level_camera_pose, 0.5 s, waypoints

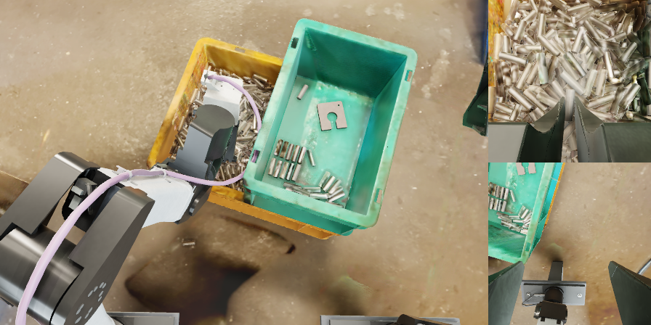R 283 396 166, -1 89 46, 100 1 1, 87. L -43 731 275, 21 60 77, 97 -1 -26, 9. Camera 907, -1 96 27, 100 1 0
R571599292499589546600501501087 L489683319521560577597499474009

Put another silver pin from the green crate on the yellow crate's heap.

L488682319520560578597500475000
